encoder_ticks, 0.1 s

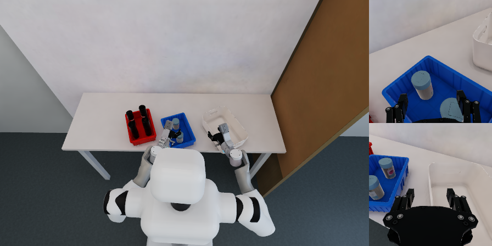R joints -3 30 -9 -116 23 36 5, 502 -170 170, 85 36 -38, 42 -91 7, 58. L joints -4 15 26 -113 -15 40 13, 513 78 167, 89 -26 -38, -33 -94 -11, 72. Camera -167 -27 1236, 56 3 -83, 5 -100 0
2016,2395,1948,725,2311,2462,2107,58,2000,2219,2341,761,1882,2504,2191,72

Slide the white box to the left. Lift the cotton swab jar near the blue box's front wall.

2048,2443,1948,692,2331,2615,2129,48,2034,2121,2341,718,1863,2662,2283,72
